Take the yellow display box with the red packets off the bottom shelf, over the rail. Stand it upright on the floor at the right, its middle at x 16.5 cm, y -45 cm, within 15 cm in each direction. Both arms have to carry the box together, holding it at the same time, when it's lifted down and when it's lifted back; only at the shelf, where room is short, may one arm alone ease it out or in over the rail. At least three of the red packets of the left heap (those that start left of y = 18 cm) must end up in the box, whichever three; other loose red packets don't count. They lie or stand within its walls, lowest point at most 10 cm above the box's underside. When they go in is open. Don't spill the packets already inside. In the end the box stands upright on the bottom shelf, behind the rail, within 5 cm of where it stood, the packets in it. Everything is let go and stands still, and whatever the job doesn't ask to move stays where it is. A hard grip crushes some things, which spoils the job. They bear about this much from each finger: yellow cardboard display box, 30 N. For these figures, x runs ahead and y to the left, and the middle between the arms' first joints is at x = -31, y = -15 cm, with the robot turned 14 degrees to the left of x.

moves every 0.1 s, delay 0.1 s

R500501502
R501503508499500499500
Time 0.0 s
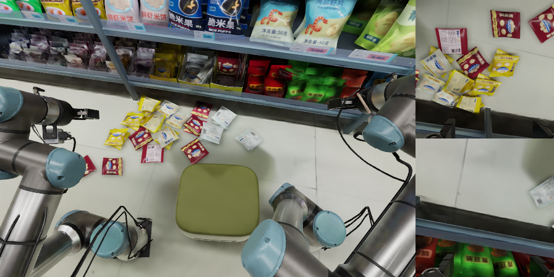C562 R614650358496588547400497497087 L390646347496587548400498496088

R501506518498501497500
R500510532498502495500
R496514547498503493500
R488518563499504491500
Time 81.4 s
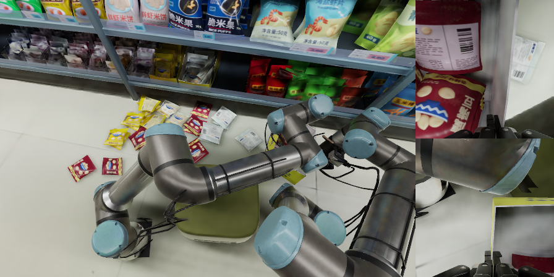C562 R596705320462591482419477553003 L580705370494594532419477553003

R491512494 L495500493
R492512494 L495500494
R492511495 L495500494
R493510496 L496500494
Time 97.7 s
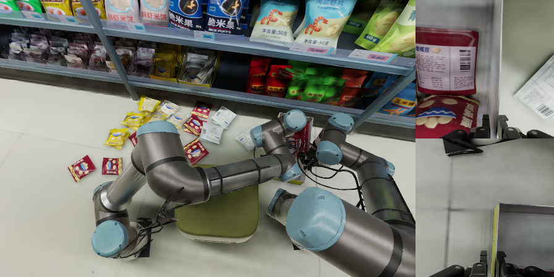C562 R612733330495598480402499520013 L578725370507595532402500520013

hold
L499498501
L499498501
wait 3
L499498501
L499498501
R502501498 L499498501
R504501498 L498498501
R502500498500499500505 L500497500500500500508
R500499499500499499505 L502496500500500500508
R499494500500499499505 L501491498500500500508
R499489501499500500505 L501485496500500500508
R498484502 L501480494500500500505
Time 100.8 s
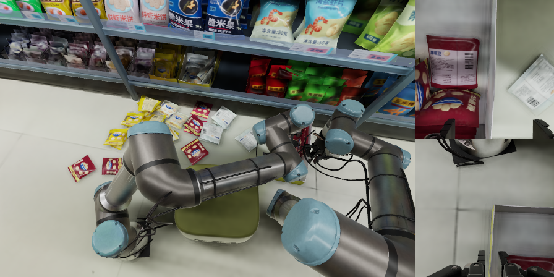C562 R612718332495598479402500520018 L577711365506595532402500520088

hold
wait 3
R502492506502499499500
R509468521507499496500
R518431541513499492500
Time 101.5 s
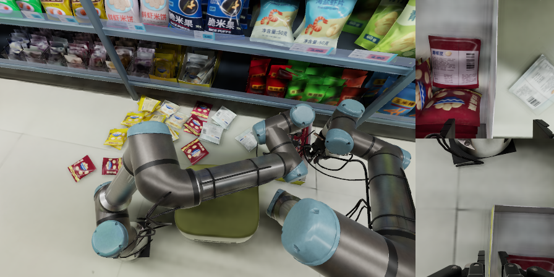C562 R612717333495598479402500520018 L578710365507595532402500520088

R524389558520498489500
R520401549517499490500
R519373552521499489500
R512403536516499492500
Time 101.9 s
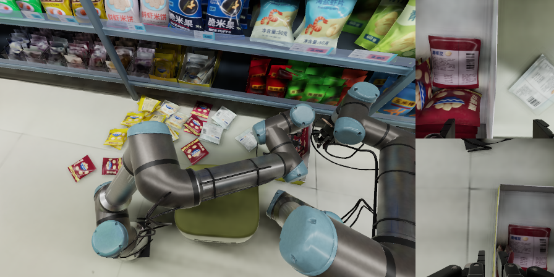C562 R617697344503600492402505519018 L578710365507595532402500520088

R509379535520499490500
R505365530522498489500
R502389522518499491500
R499390516517498491500
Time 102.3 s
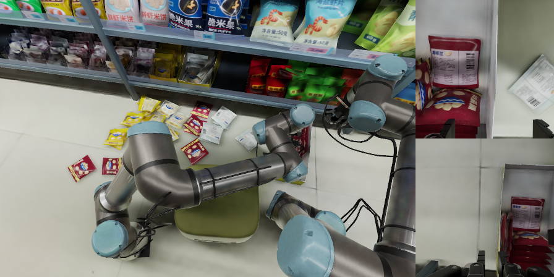C562 R620669353511599508402510519018 L578710365507595532402500520088

R497412509514499493500
R497437505510499495500
R498460502506500497500
R498478500503500499500
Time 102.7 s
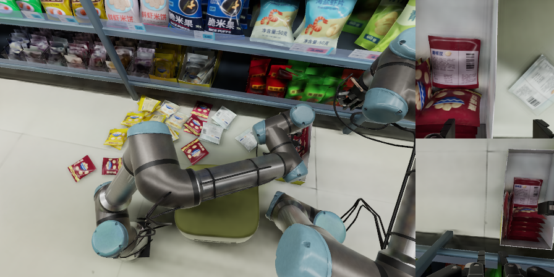C562 R620647356517596520403514519018 L578710365507595532402500520088

R499490500
R499495500
R500498500
hold
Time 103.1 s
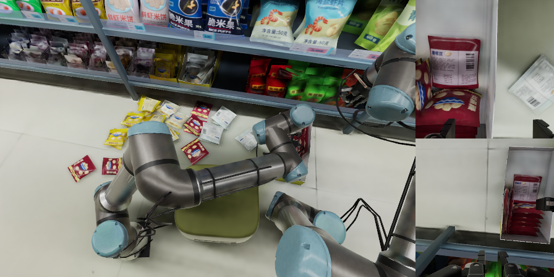C562 R619643356518596522403514519018 L578711365507595532402500520088

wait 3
L493500505500498500500
L471500517498492499500
L438501534496482497500
L396501550494470495500
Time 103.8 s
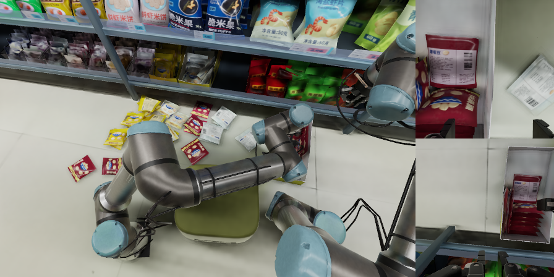C562 R620643356518596522403514520018 L575711367506595531402500518088

L408500543494473496500
L375502548493464494500
L403502534494473496500
L367505536492463494500
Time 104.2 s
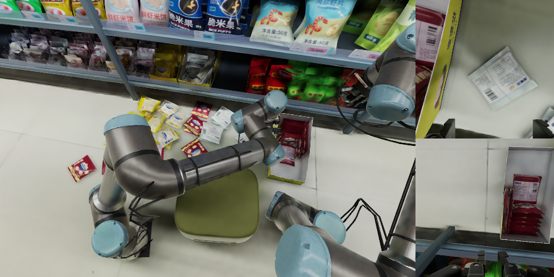C562 R620643356518596522403514520018 L552712378502596527400504494088

L395504526494471495500
L356508524492460494500
L387506515494468495500
L349511508492457493500
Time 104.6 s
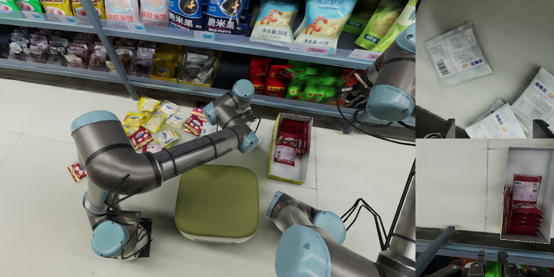C562 R620643356518596522403514520018 L523713386499598522406507466088

L383508502494466495500
L349514490493455493500
L384511489495466495500
L356517473493456494500
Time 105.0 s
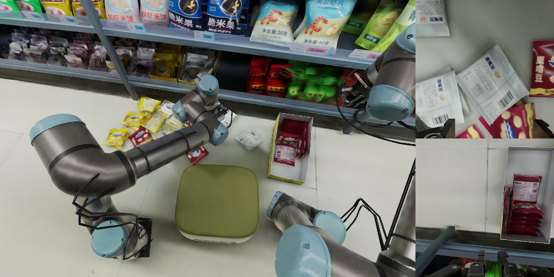C562 R620643357518596522403514520018 L491716387498599515422508438088

L391513476495466495500
L369519459493457494500
L402515466495467495500
L386520450494460494500
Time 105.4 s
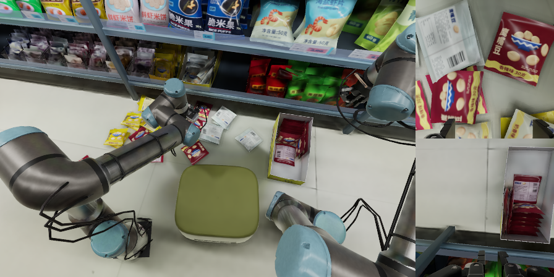C562 R620643356518596522403514520018 L461720382498600509446507416088

L383524437493457494500
L406519447494465495500
L410521441494464495500
L425519444495468495500
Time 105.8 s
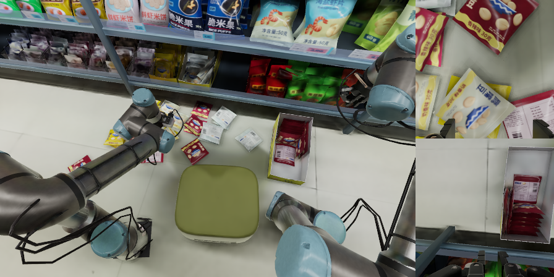C562 R620643356518596522403514520018 L434725370500600504476503403088

L441516452496474496500
L460511465498482497500
L476507478499489498500
L488503489500494499500
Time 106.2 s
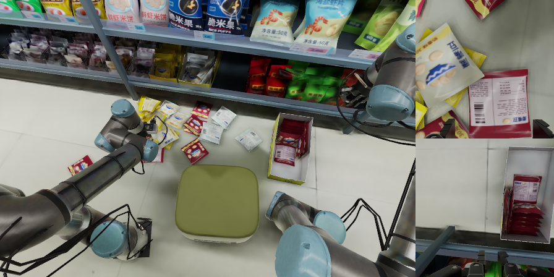C562 R620643356518596522403514520018 L419729358503600500499500400088

L494501495500497499500
L497500498
hold
hold
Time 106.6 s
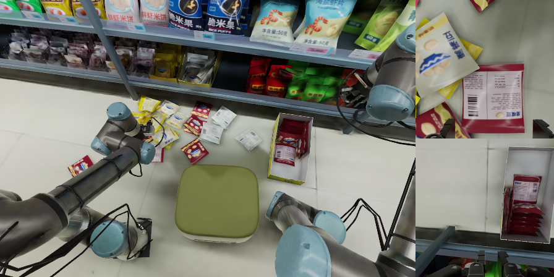C562 R620643356518596522403514520018 L417730356504600500502500400088

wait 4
L503506500
L505511499
L507517499
L509521498
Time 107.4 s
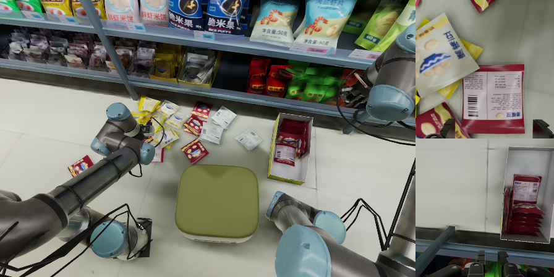C562 R620643356518596522403514520018 L417730356504600500503500400088

L509523498
L510524498
L510524499
L508519499
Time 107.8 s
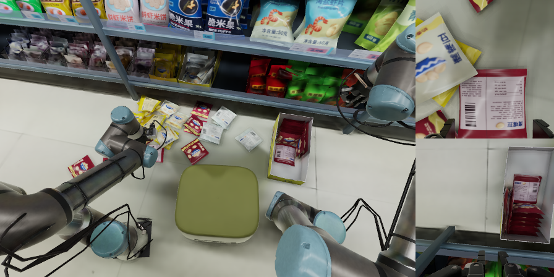C562 R620643356518596522403514520018 L419735356504600500503500400088

L505519499
L503520499
L502522499
L501524499
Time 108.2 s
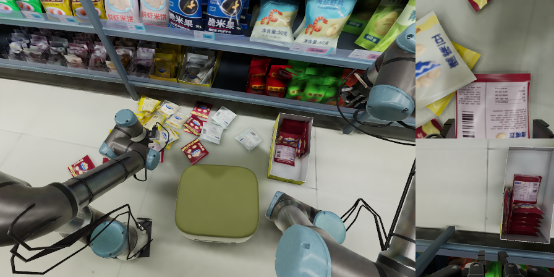C562 R620643356518596522403514520018 L421740356504600500503500400088

L501525500
L501521500
L501517500
L500514500
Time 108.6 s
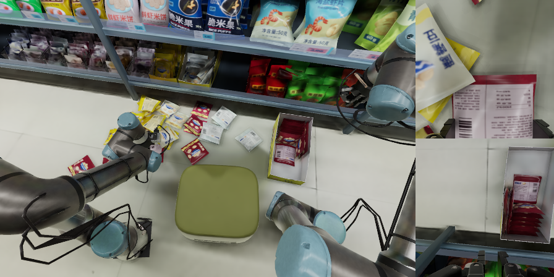C562 R620643356518596522403514520018 L421745356504600500503500400088

L500510499500500501463
L500506499500500501463
L500504499500500501463
L500502499
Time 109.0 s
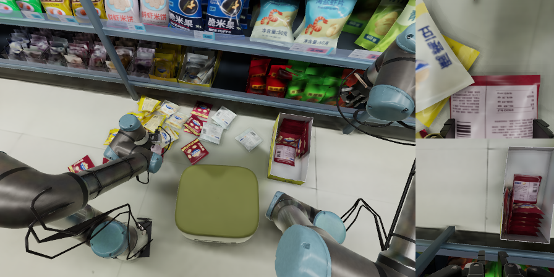C562 R620643356518596522403514520018 L421748356504600501503500400084

L500502500499500500469
L500502499499500500480
L500502499499501500480
L500502499499501500480
hold
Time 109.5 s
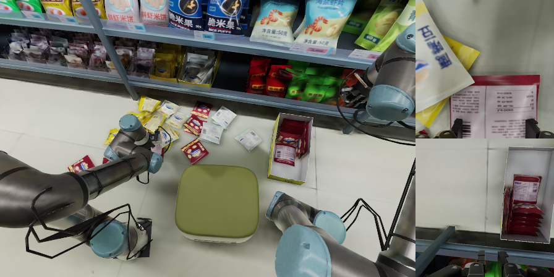C562 R620643356518596522403514520018 L421748356504600501502500400070

hold
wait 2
L500496499
L499490499
L499484499
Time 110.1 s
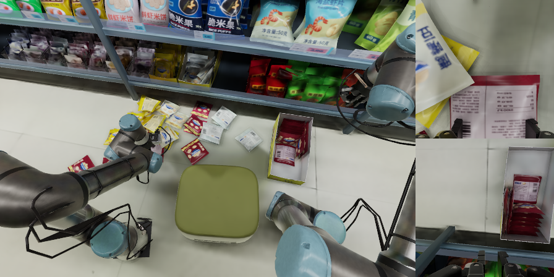C562 R620643356518596522403514520018 L421748356504600500502500400070

L499479500
L499476501
L499475501
L499475500
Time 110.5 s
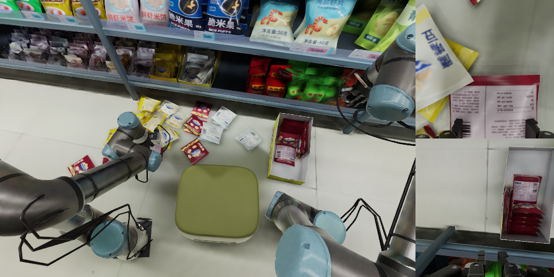C562 R620643356518596522403514520018 L421743356504600500502500400070

L499474500
L500480500
L500486500
L500492501
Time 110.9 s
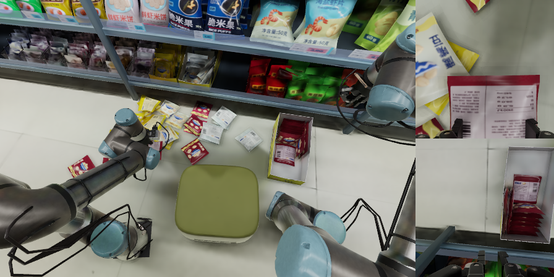C562 R620643356518596522403514520018 L421738356504600500502500400070

L500496501
L500498501
hold
hold
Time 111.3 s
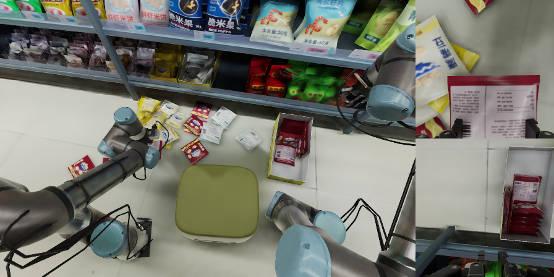C562 R620643356518596522403514520018 L421736356504600500502500400070

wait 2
L504500503500501500490
L517496510500506500490
L537491522500513500490
L563485534500522500490
L591478545500532500490
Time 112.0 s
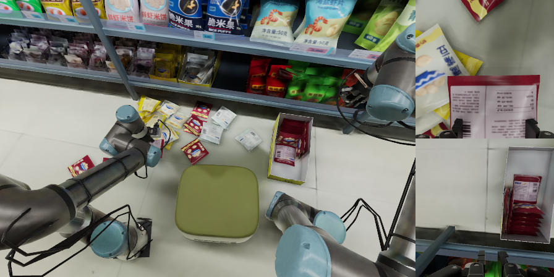C562 R620643356518596522403514520018 L424735358504600500497500400070

L620473550500541501490
L601478539500534501490
L622476536500539501490
L643475529500544501490
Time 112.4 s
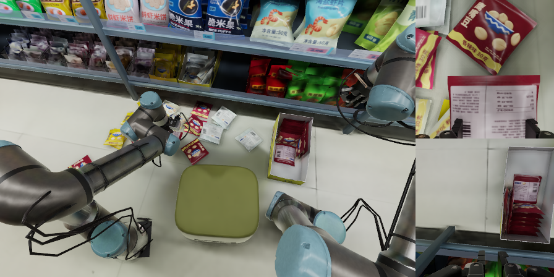C562 R620643356518596522403514520018 L448729369503600499469500405070

L618480521500536500490
L642478513500543500490
L607485505500532500490
L633483495500539500490
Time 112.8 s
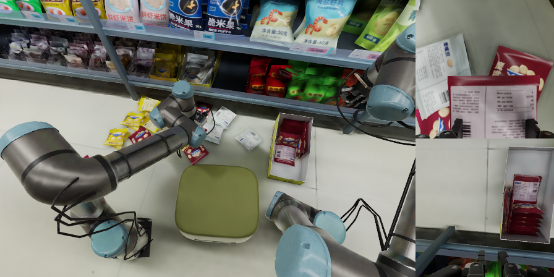C562 R620643356518596522403514520018 L479723375503600498440500420070

L602488493500530500490
L630485481500538500490
L600489482500529500490
L626487468500537501490
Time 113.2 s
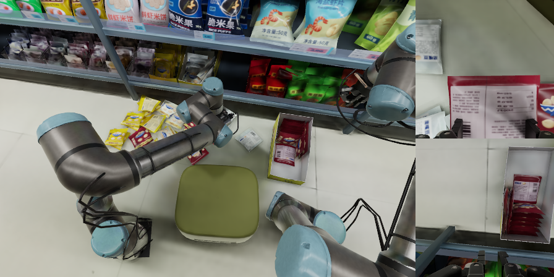C562 R620643356518596522403514520018 L507719374502600498420500440070

L596491472499529501490
L618490457499536501490
L632490441499541500490
L608493449500534500490
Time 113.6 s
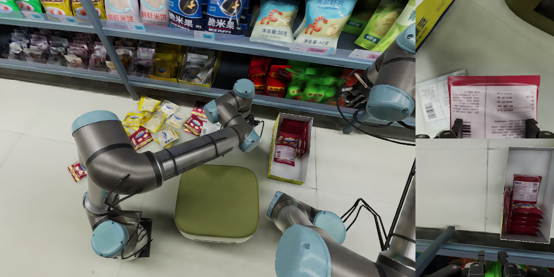C562 R620643356518596522403514520018 L534716366501600497406500465070

L614493436500536500490
L609494429500536500490
L584496442500528500490
L578497440500527500490
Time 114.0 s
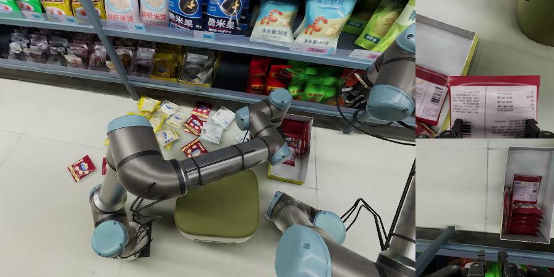C562 R620643356518596522403514520018 L561714352500600497400500495070

L566499445500524501490
L552500454500519501490
L536501467500513501490
L522501479500508500490
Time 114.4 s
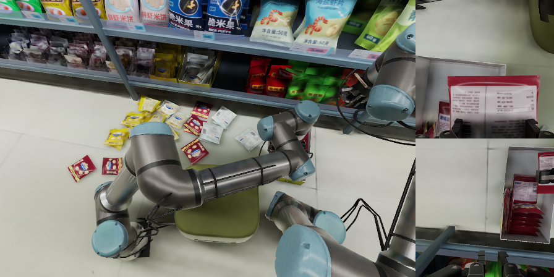C562 R620643356518596522403514520018 L578713339500600497401500515070

L511502489500504500490
L505502494
L503502497
L502502498
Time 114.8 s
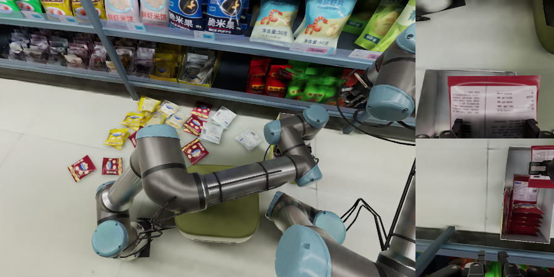C562 R620643356518596522403514520018 L581713335500600497402500520070

L501502499
hold
hold
hold
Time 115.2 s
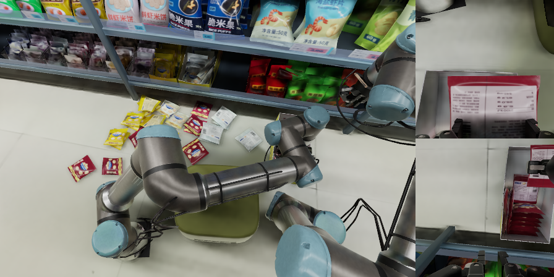C562 R620643356518596522403514520018 L582713335499600497402500520070

hold
L504504501498500501490
L509507502497500501490
L513510503496500501490
L516512504495500501490
L518513505495500501490
L515510504496500501490
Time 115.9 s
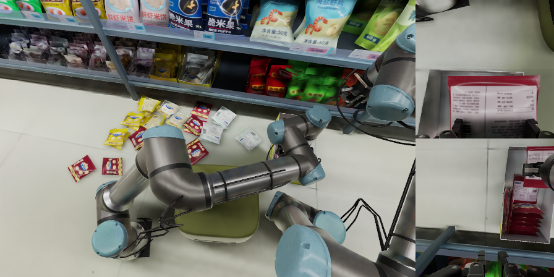C562 R620643356518596522403514520018 L585716335499600494402500520070

L512513503497500501490
L509515501
L508518500
L507520500
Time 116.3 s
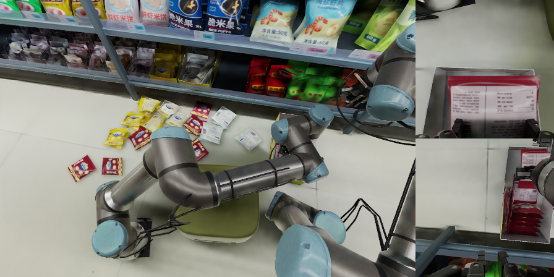C562 R620643356518596522403514520018 L588719336498600491402500520070

L506521500
L504522500498500500490
L502523499
L500525499
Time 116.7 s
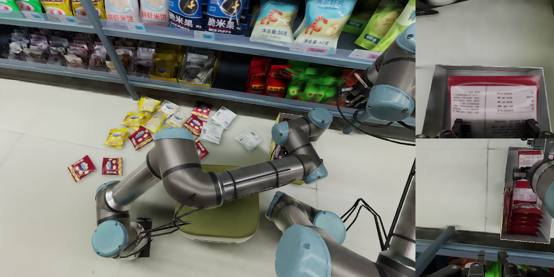C562 R620643356518596522403514520018 L590724336498599490402500520070

L500525500497500500490
L499520500
L499520500
L499521500497500501490
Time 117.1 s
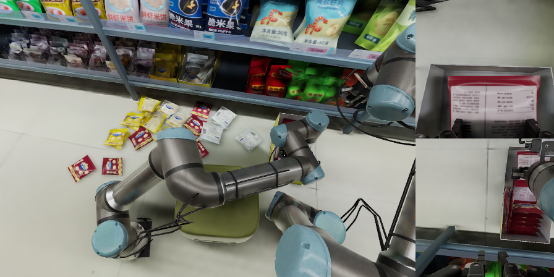C562 R620643356518596522403514520018 L590729335498599488402500520070

L499522500
L499524501
L500524501497500501490
L499520501
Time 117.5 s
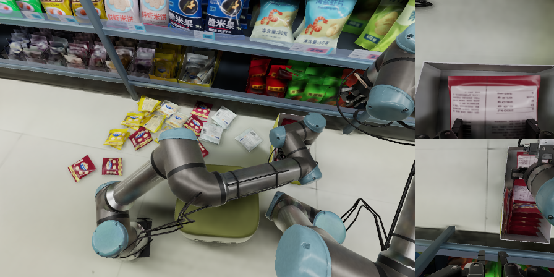C562 R620643356518596522403514520018 L590734335497599486402500520070

L499516501
L500511501
L500507500499500500518
L500504500500500500518
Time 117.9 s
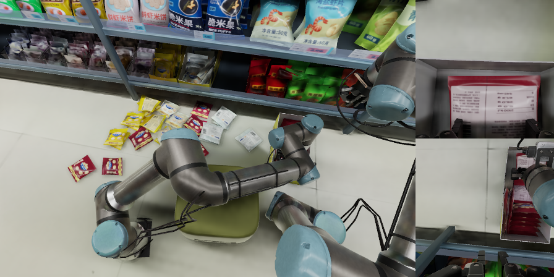C562 R620643356518596522403514520018 L590739335496599485402500520070

L499502500500499500518
L499501500500499500518
L499501500500499500518
hold
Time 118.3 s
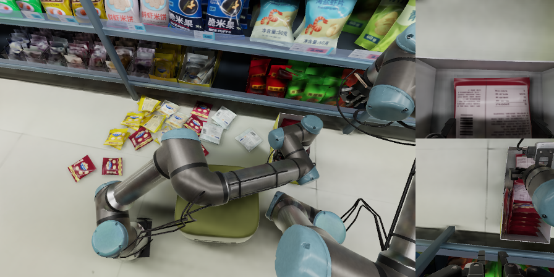C562 R620643356518596522403514520018 L590740335496599485402500520087

hold
hold
L500498501
L500498501
L500498501
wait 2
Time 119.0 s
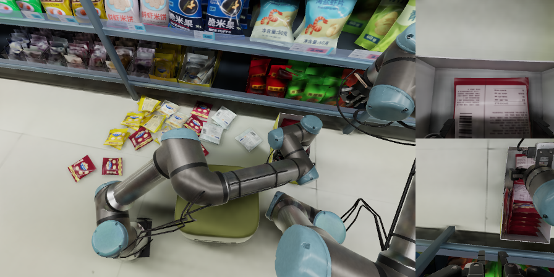C562 R620643356518596522403514520018 L589740335497599485402500519088

L501493500
L501488500501501500500
L501482500502501500500
L500479500
L500477499503500499500
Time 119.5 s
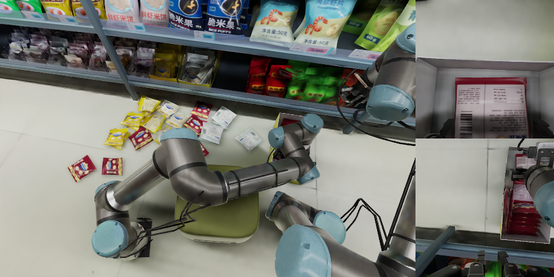C562 R620643356518596522403514520018 L589737336497599485402500520088

L500478499
L501478499
L500479499502500500500
L500478499503500500500
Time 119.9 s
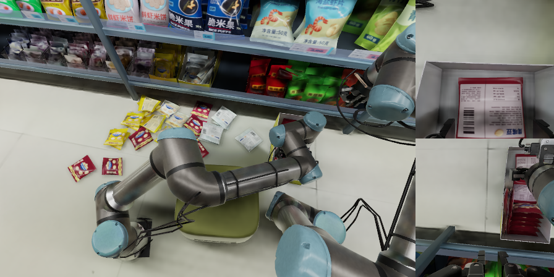C562 R620643356518596522403514520018 L589732336498599487402500520088

L501476500
L501476500503500500500
L501478500
L496480499503500499500
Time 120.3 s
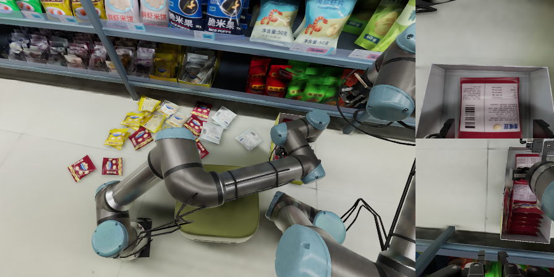C562 R620643356518596522403514520018 L589726336498599489402500520088

L491482498503500499500
L487483498504500499500
L484484497504500499500
L483485497504500500500
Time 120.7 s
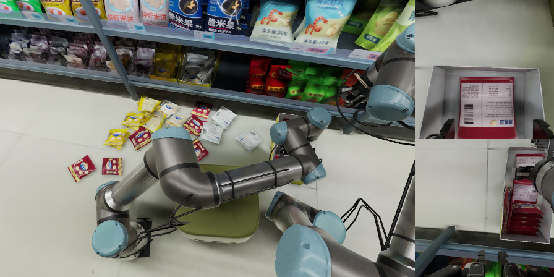C562 R620643356518596522403514520018 L588721336498600492402500520088

L482485497504500500500
L482485497504500500500
L486489498503500500500
L491492498
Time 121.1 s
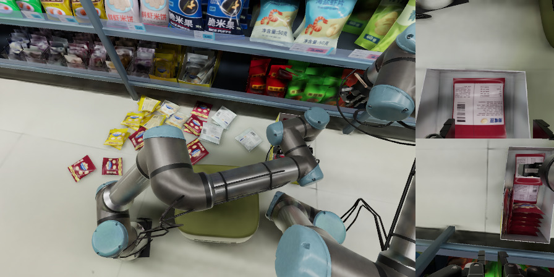C562 R620643356518596522403514520018 L584717335499600495402500520088

L495496499
L498499499
hold
hold
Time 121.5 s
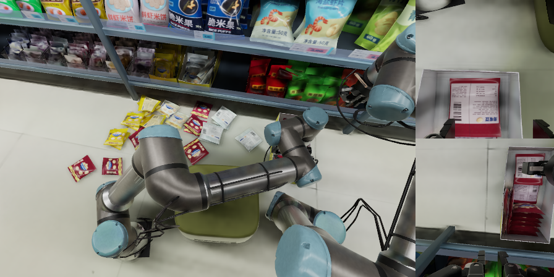C562 R620643356518596522403514520018 L582716335499600496402500520088

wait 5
L495500505500499500500
L482499520500495500500
L459497543500490500500
L431495569500483499500
L398494593500476499500
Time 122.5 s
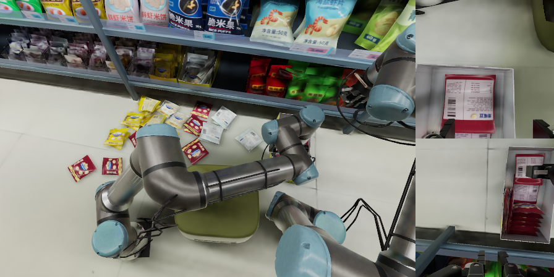C562 R620643356518596522403514520018 L578716339499600496401499516088

L412495578500480500500
L385495588500475500500
L411496564500481500500
L379496574500474500500
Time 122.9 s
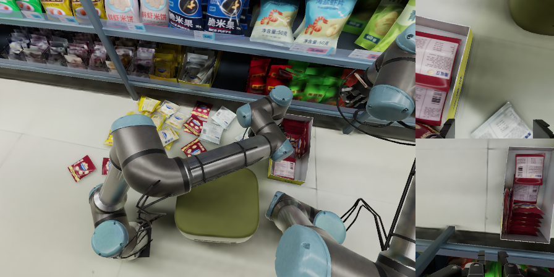C562 R620643356518596522403514520018 L556715360500600496400500498088

L404497555500480500500
L366498565500473500500
L394499548500479500500
L353500552500471500500
